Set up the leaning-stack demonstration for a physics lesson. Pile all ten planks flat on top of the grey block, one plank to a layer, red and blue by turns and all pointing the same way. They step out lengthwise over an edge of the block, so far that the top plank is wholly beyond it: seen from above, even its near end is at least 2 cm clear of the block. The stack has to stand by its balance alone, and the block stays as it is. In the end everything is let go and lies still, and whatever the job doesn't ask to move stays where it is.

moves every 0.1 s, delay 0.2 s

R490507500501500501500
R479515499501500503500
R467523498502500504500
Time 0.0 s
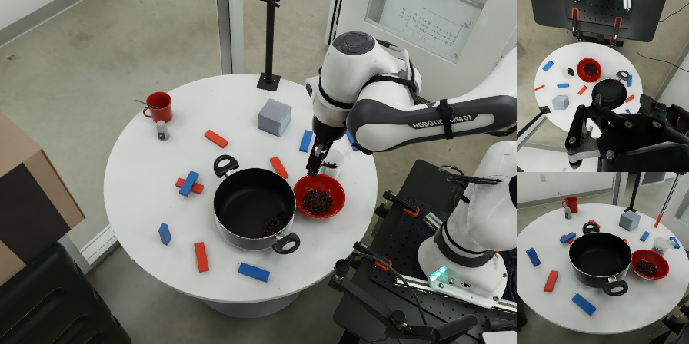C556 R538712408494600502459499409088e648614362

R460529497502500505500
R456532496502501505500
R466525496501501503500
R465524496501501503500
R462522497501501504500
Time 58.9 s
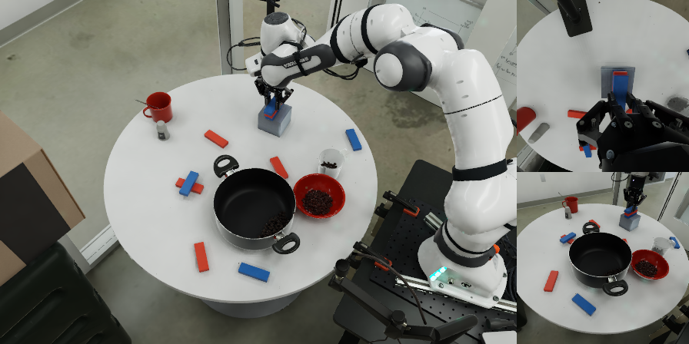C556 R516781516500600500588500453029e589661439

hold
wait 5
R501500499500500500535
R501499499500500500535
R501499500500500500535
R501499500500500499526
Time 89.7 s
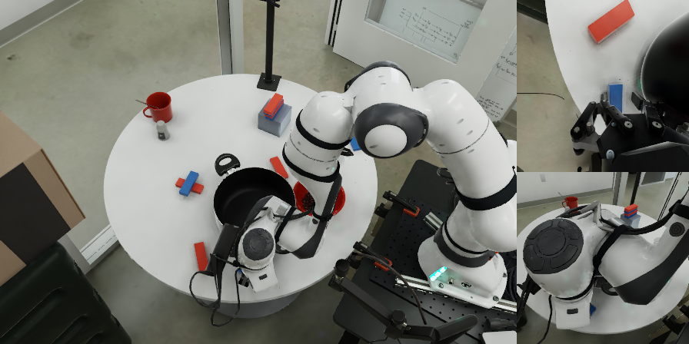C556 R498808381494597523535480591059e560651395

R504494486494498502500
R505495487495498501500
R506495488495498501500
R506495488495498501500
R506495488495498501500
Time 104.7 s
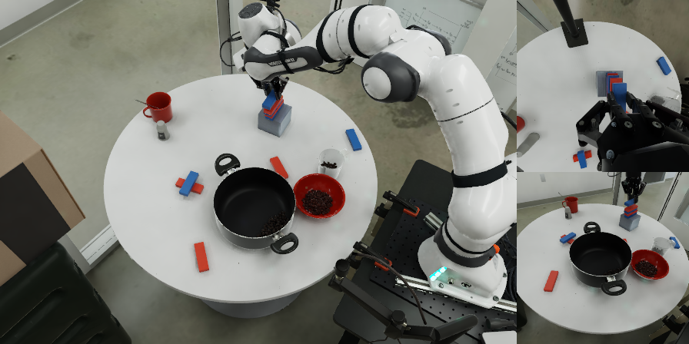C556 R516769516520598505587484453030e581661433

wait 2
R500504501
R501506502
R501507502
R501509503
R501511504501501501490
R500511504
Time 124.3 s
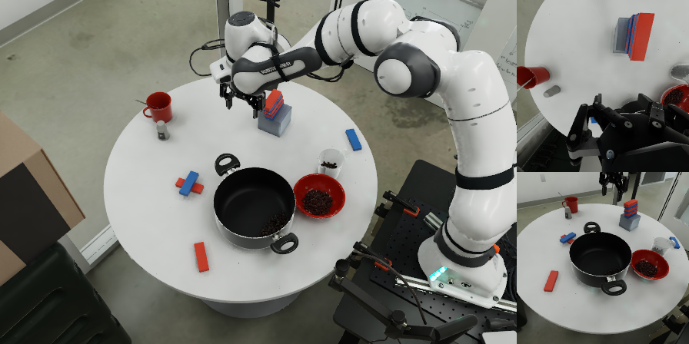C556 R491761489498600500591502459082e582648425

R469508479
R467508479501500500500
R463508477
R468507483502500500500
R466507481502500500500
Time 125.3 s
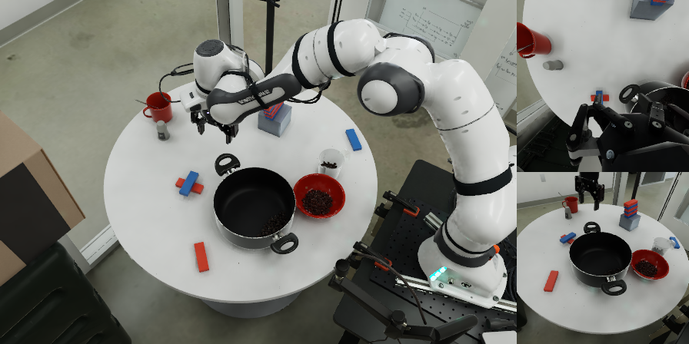C556 R470766467495600501593505463082e571654419

R463510478
R470508483501500499500
R470514482
R471520483501500499500
R469525482
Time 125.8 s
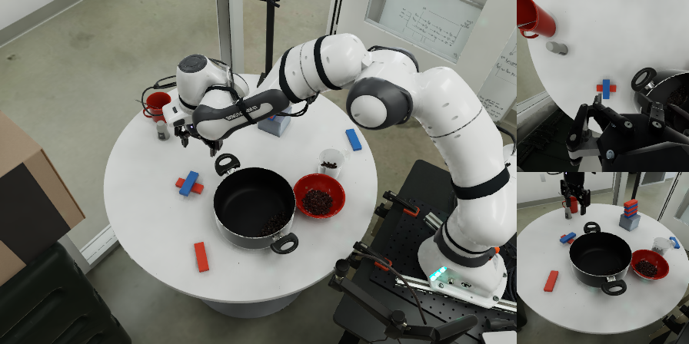C556 R459769458493600501593507465082e566659416

R475522487501500498500
R479529491
R484536496502502498500
R486543498502502498500
R489536501502503498500
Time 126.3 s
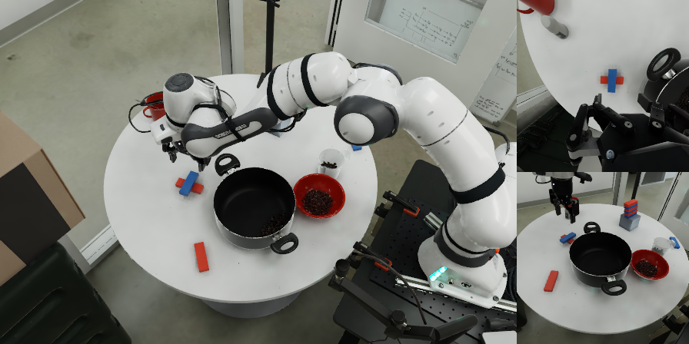C556 R450777449493600500594507468082e560669413

R490535504502502499500
R491532507502502500500
R492530509503502500500
R493527509503502500500
R493524508503502500500
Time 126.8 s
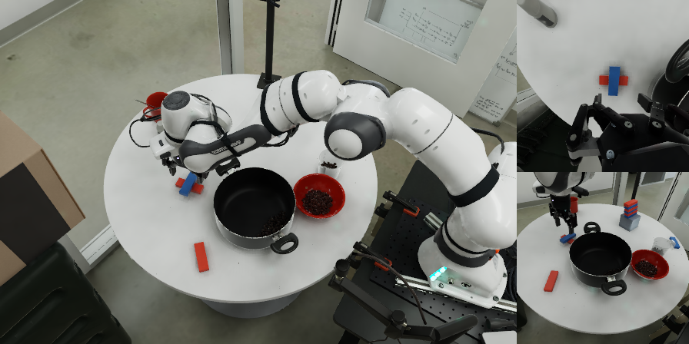C556 R449789446494600500594505468082e557679412

R493518507503502500500
R493514507503502500500
R493512507503502500500
R494511507
R495512507
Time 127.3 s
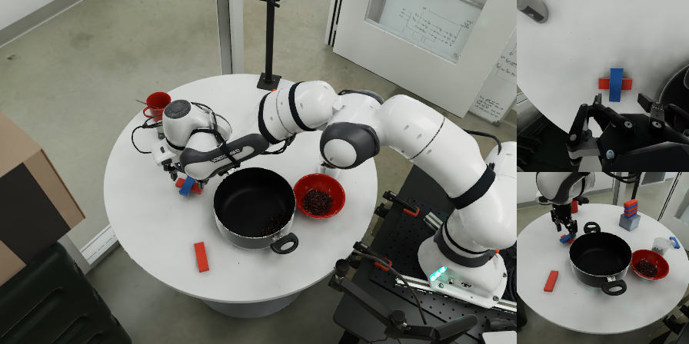C556 R448798447494600500594505467082e556686412

R496512507
R496512506
R496509506
R496506506
R496504507
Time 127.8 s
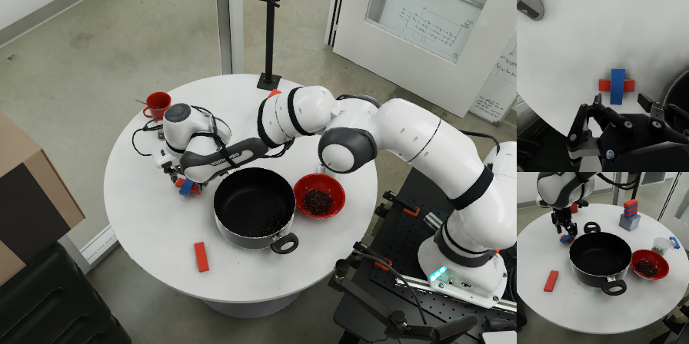C556 R448801447494600500594505467082e555689411

R496502507
R496502507
R497502506
R498502505
R499502503
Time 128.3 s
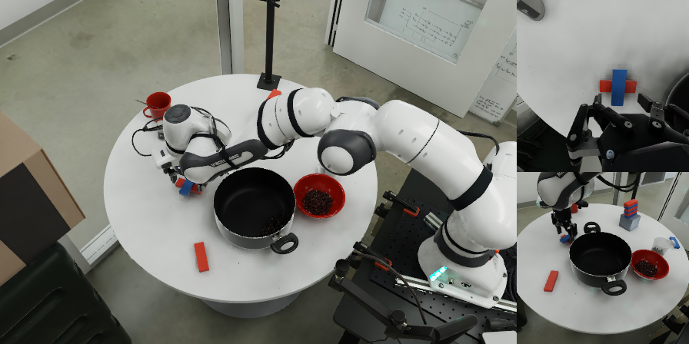C556 R447802448494600501594506467082e555691411

hold
hold
R502499500
R503499499
R502499499
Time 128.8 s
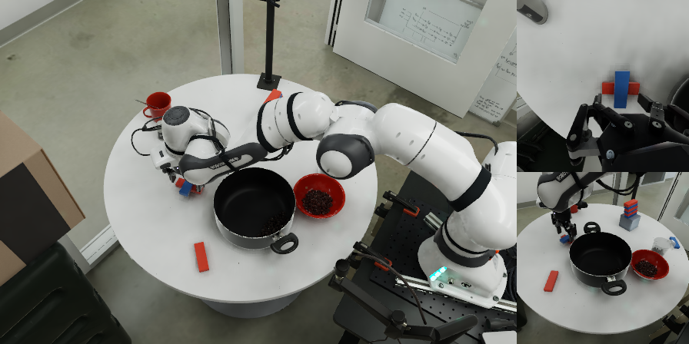C556 R446803449494600503594507466082e555693410

R502499499
R502499499
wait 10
R502502498
R502506498
R501505498
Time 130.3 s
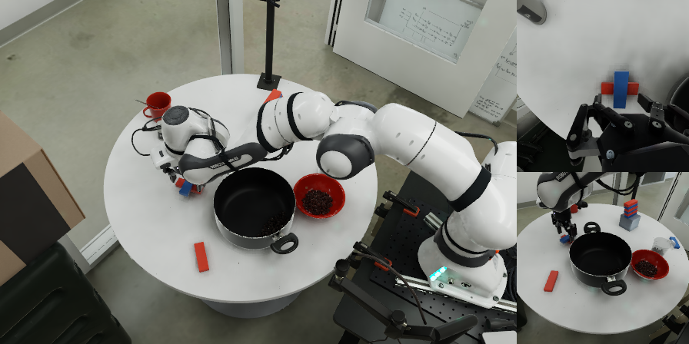C556 R447803449494600503594506465082e555693410

R500504499
R499503500500500501460
R499502501500500501460
R498502501500500501460
R498501501500500501460
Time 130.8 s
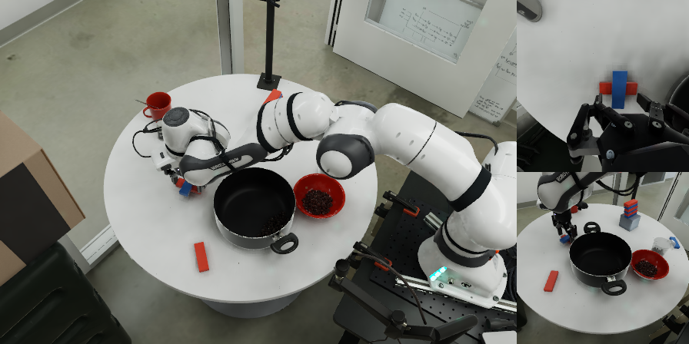C556 R447804448495600502594505466074e555693410

R498501501500500501460
R498501501500500501460
R498501501500500501462
R498501501500500501470
R498501501500500501471
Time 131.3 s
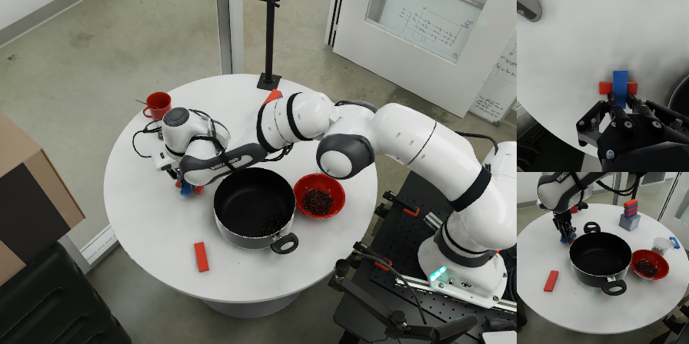C556 R447804448495600502594505466030e555693410

R499502501500500501471
R499502501
hold
hold
hold
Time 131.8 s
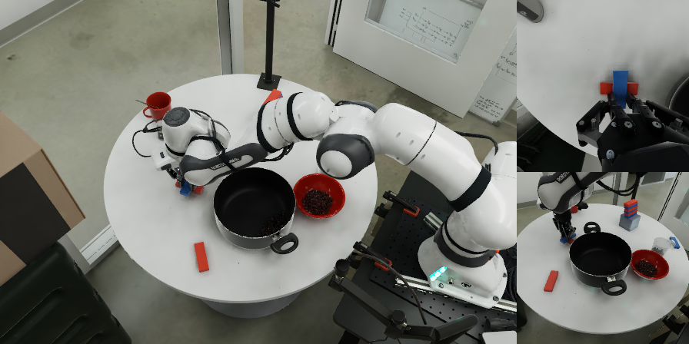C556 R447804448494600502594506466029e555693411

R500490499
R500478499
R500457499
R502436499
R509422502
R518415504498500497490
R537423513497501496490
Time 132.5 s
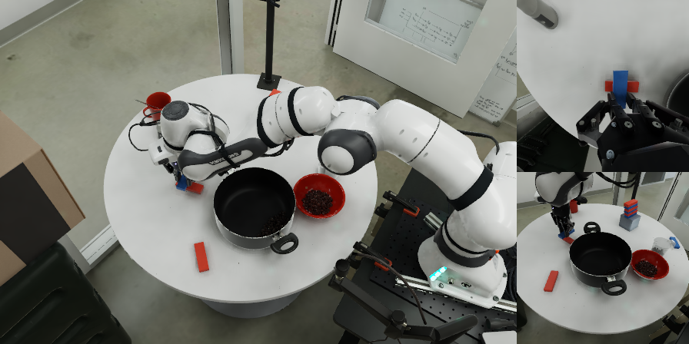C556 R444795450491600504594509466029e556688411

R550434520497502496490
R557454523497502496490
R559469522496502496490
R555479519496501497490
R538486508497500498490
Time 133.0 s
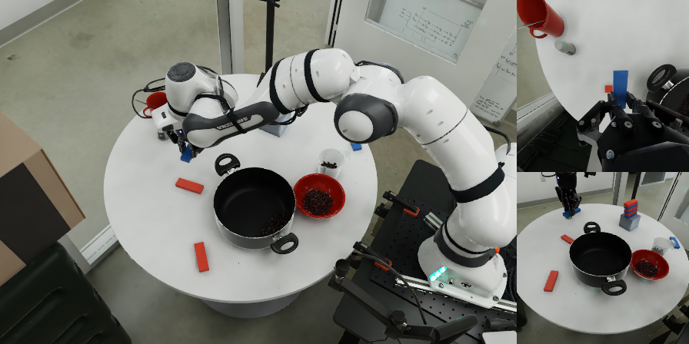C556 R451773459491599505593510463029e561668415

R534487508
R533486509498500500490
R536484515
R530484511
R532483514498500500490
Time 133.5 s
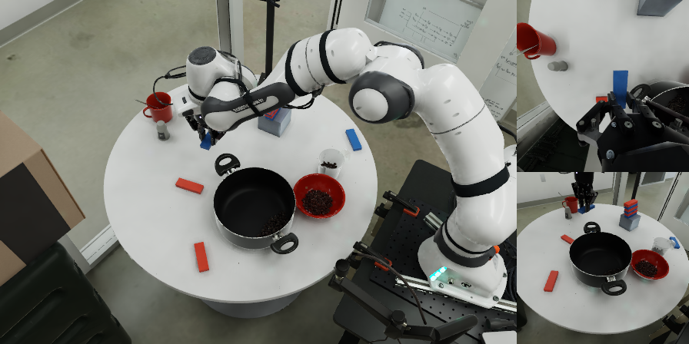C556 R466769470494600504592507460029e569658420

R533482516
R536482518498500500490
R528484513
R530484514498500501490
R531483516498500501490
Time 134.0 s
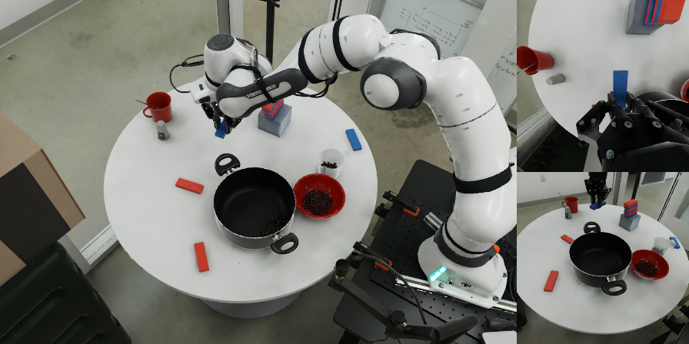C556 R476767478495600504591506459029e575653422

R535482519498500501490
R527484513
R529484515499500501490
R530484516499500501490
R533483519499501500490
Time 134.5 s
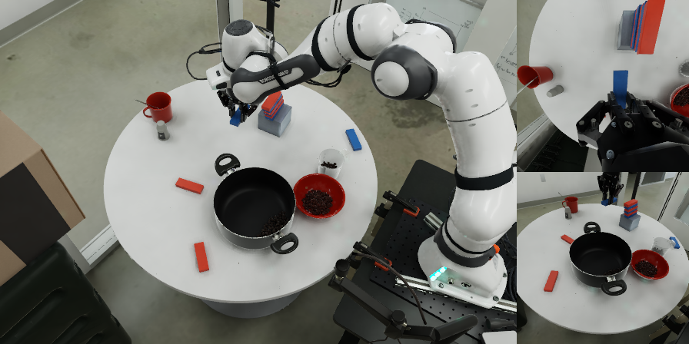C556 R488764488495600504590506457029e581649425

R526484514
R528484516
R530483516498500501490
R533483518
R527484514
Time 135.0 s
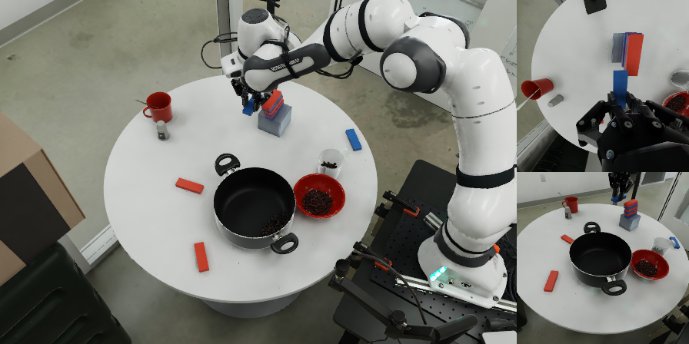C556 R498761497495600504589506454029e586646427

R525490512499500500490
R521495509
R518499506
R515499506
R512499505
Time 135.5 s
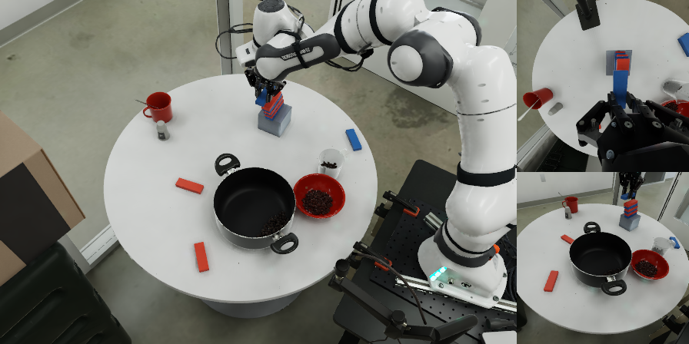C556 R508760505495600504588506453029e590645429

R507497503
R503499500
R499501497
R498504496
R497505497
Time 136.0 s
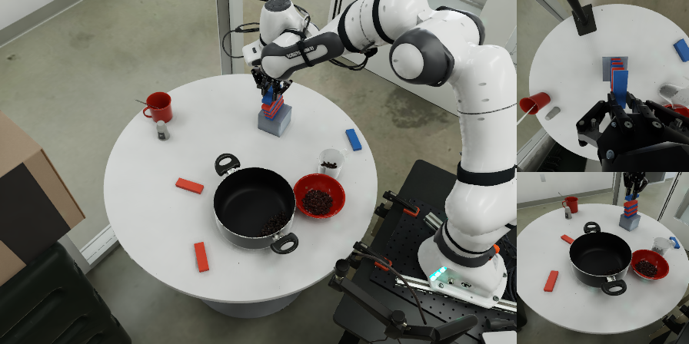C556 R513761508496600504588505453029e591645430

R497507498
R497506499
R497504499
R497501499
R496499499
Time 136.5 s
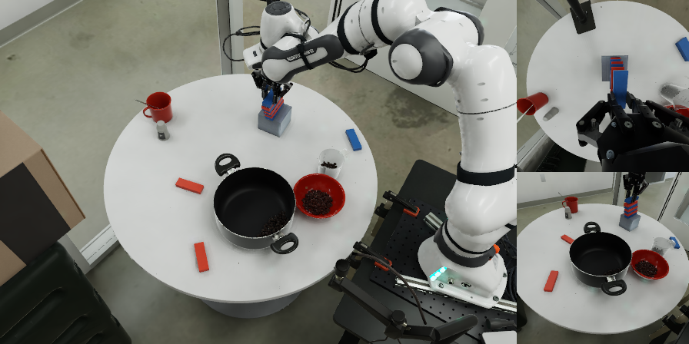C556 R513764507496600504588505453029e591645430

R496497500
R496497500
R497497499
R497497500
R498497500
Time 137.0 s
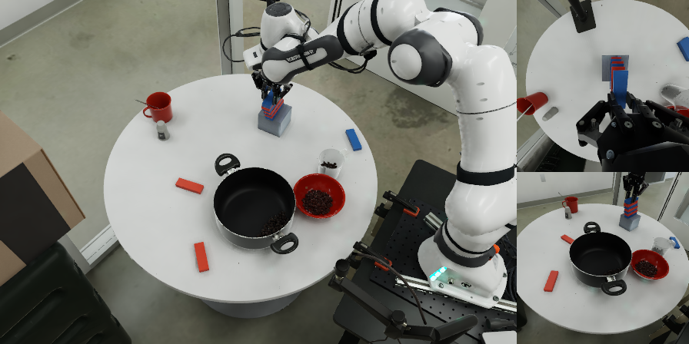C556 R513765507495600503588506453029e591646431

R498497500
R499498501
R500498501
hold
hold
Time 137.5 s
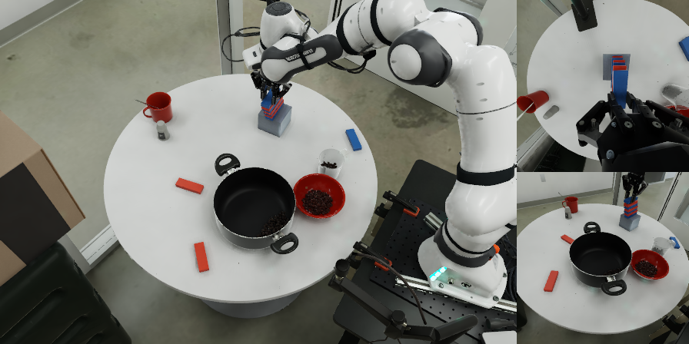C556 R512764507494600503589506454029e591646430

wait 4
R500503499500502500490
R500505499500503500490
R500505499
R500505499
R499505499
R499505499
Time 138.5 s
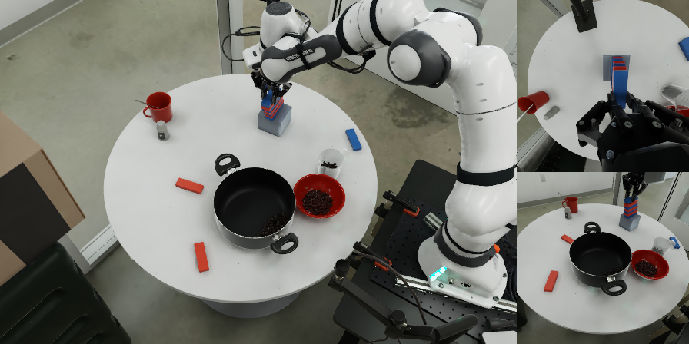C556 R512764507494600503588506453029e591646430

R499505499
R500504499
R500503500
hold
hold
